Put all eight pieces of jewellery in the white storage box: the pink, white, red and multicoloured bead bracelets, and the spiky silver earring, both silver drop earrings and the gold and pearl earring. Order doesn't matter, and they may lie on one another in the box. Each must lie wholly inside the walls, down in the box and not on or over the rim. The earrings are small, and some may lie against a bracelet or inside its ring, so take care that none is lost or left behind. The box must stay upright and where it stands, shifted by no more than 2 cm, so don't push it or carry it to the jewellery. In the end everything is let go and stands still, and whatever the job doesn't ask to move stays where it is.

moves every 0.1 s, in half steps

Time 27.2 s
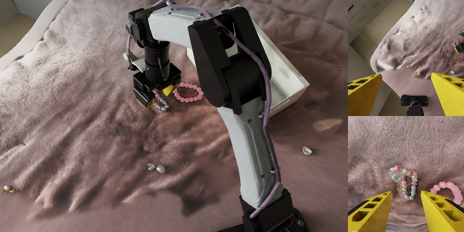C555 R487673387498600498576503565054 L402601330484587546595501530095

R502524504
R502516506
R502510508504496498495
R502508506504496496495
R504508504502498496493
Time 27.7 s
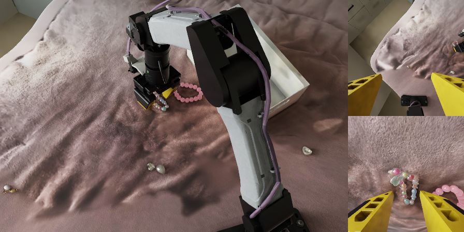C555 R487674387497600499575503566049 L402601330484587546595501530095

R504508504502498496493
R504508504502498496493
R504506504502498496493
R504504502502498496493
R502502500500498498493
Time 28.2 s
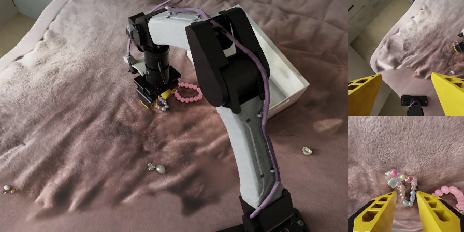C555 R487675388498600500575501566038 L402601330484587546595501530095

R500500500500498498493
R500500500500498500493
R500500500500498500493
R500498500500500500493
R500498500500500502493
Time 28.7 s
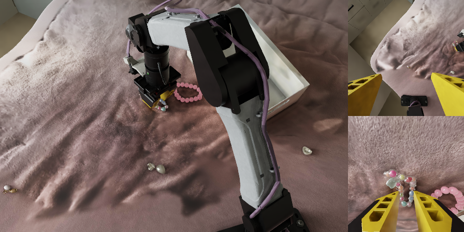C555 R488676388500600500575500566026 L402601330484587546595501530095

R498498500500500502493
R498498500500500502495
R500498500500500500495
R500498500500500500506
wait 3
R502486496
R506472492496500498500
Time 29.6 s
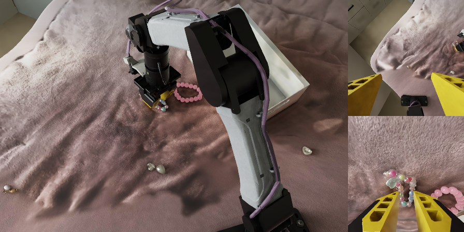C555 R488676388500600500575500566025 L402601330484587546595501530095

R515444485494498496500
R521416477490496493500
R533382484494498496500
R545354489
R574340494504502498500
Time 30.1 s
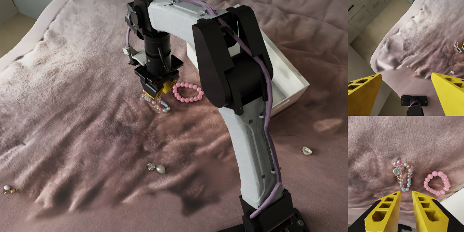C555 R490665386502600496573501568022 L402601330484587546595501530095

R604342498508504498506
R634374498510508497500
R500500500500500500500
R500500500500500500506
R476518495
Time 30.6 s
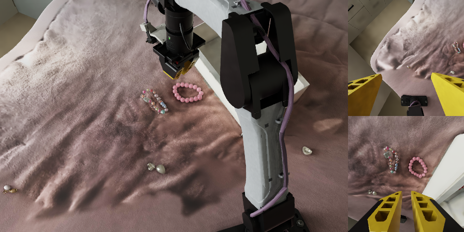C555 R501649388502600500574498567017 L402601330484587546595501530095

R502496500
R512486505502506502506
R508486502502506502500
R504486502
R506486500502504502506
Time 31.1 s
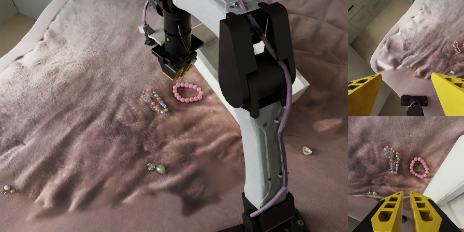C555 R500650387502600499574499567011 L402601330484587546595501530095

R504488500
R504488500
R500488500502502502506
R500488500
R498490500
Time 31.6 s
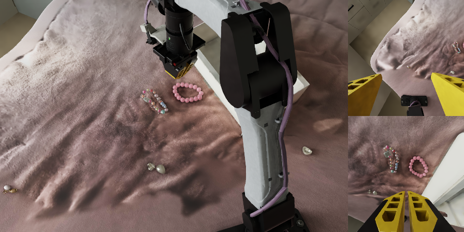C555 R501649387502600499575499567005 L402601330484587546595501530095

R498494502502502502506
hold
hold
R500500502500500500506
hold
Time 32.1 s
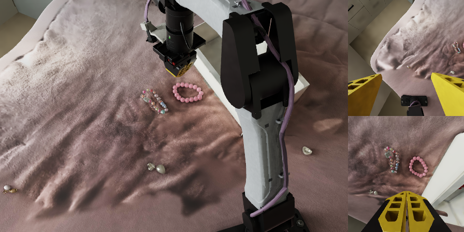C555 R501648387501600500575499566000 L402601330484587546595501530095

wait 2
R500504498
hold
R490514499500502502514
R480524501502504502507
R458546498503516510532
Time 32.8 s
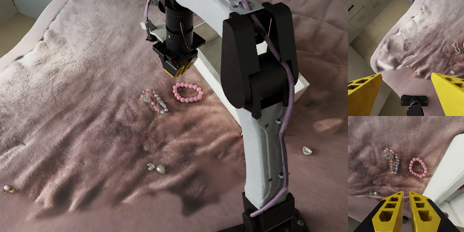C555 R501648388501600500576499565010 L402601330484587546595501530095

R440564497503528516527
R439572484499526514530
R445566481497522510514
R457554485500514506508
R463548490500508504500
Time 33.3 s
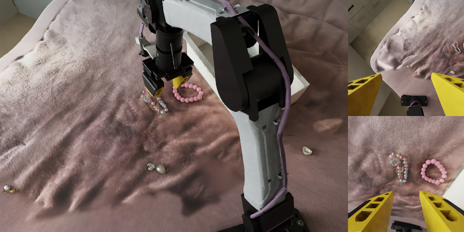C555 R493660384495600498584505554049 L402601330484587546595501530095

R472536496
R480528499
R488526497
R492526496
R492526494
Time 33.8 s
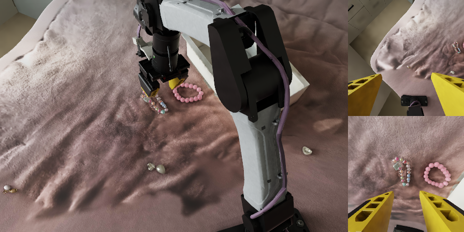C555 R491660384494600500585505553049 L402601330484587546595501530095

R492526494
R494524494
R496518496
R498510498
hold
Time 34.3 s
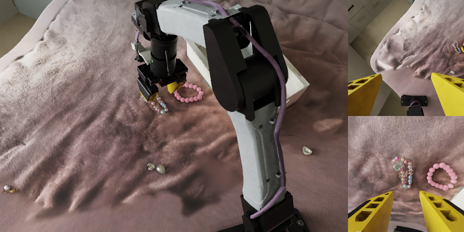C555 R490664384494600499584505553049 L402601330484587546595501530095

hold
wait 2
R500518502504500498500
R498538504506500496500
R498554504508502494500
R498558508512502493500
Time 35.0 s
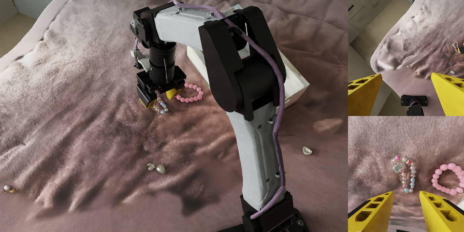C555 R489668382495600498584505553049 L402601330484587546595501530095

R500548506508502494500
R504536502504500494500
R506520506
R508512506
R508506506504500496495
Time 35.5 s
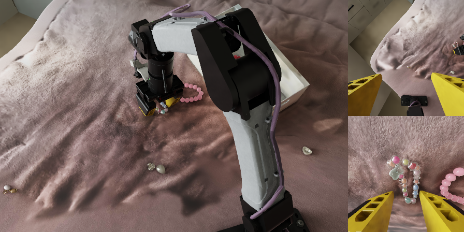C555 R489675381496600499584504553048 L402601330484587546595501530095

R508504506504500496495
R508502506504500496493
R508502504502500496493
R510502505502500496493
R508500504502500496493
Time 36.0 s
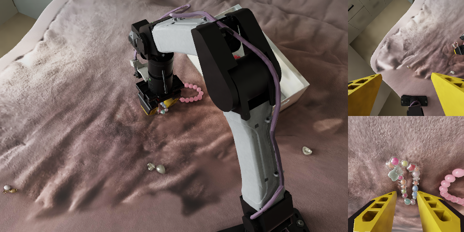C555 R489676382496600500584503553038 L402601330484587546595501530095

R508500502502500496493
R506500502500500498493
R504500500500500500493
R502500500500500500493
R500500500500500500493
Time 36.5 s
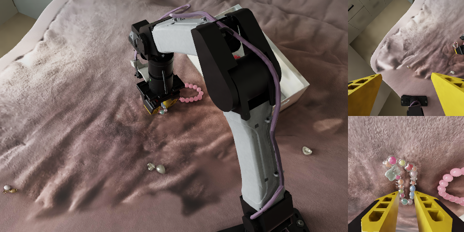C555 R489676382498600501585501553027 L402601330484587546595501530095

R500500500500500500493
R500500500500500500495
R500500500500500500506
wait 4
R502482498
R504464494
R515432489496498496500
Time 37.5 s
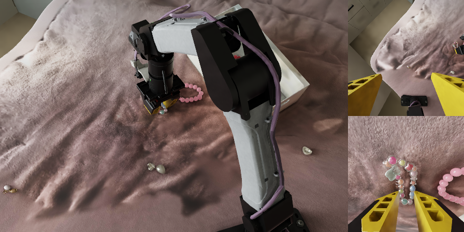C555 R490675381498600500585501553027 L402601330484587546595501530095

R527400482492496494500
R544362497498494494500
R560336509504494494500
R593334525510494495500
R616346533515492491500
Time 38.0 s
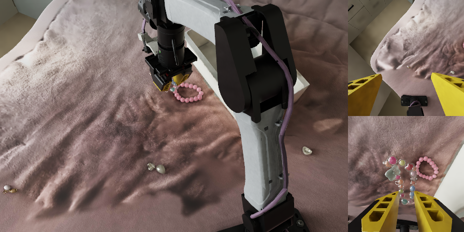C555 R499653386501600502584498554027 L402601330484587546595501530095

R638374544519492489500
R645396556525492487500
R646430569529492488500
R644452576531492488500
R622498581531492492500
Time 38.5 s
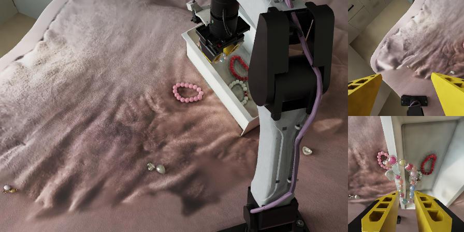C555 R529642397508599513585486550027 L402601330484587546595501530095

R601534586530492494500
R568570572522492495500
R542586567520494497500
R519590549510496501500
R512592531502498500500
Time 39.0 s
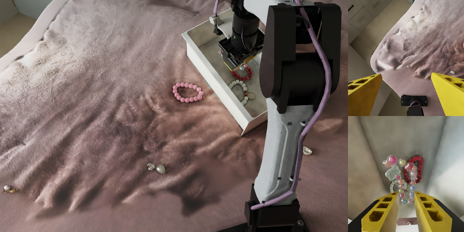C555 R542659405511598517585482550027 L402601330484587546595501530095

R506566526
R504546526506498502500
R502520526508498502500
R501506522508498502500
R499498516506498502500
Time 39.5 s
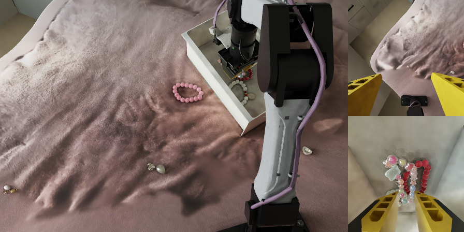C555 R543667407511598517585481550027 L402601330484587546595501530095

R499498510
R500498508
R500498508
R500498506
R498498506
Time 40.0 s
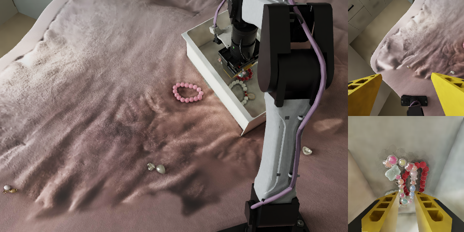C555 R543667408511598519584481550027 L402601330484587546595501530095

R498498504
hold
hold
hold
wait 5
R500498502502502500515
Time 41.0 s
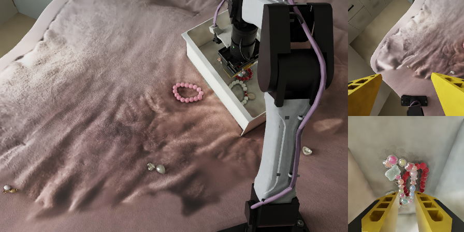C555 R543666408510598519584481550029 L402601330484587546595501530095

R500500500500502500515
R500500500500502500510
hold
hold
hold
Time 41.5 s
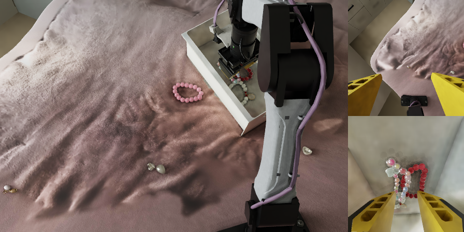C555 R543666408510598519584481550040 L402601330484587546595501530095

R500488492
R499476484496500500500
R498448468492502498500
R497422454490504497500
R489386443490508497500
R482358435492510496500
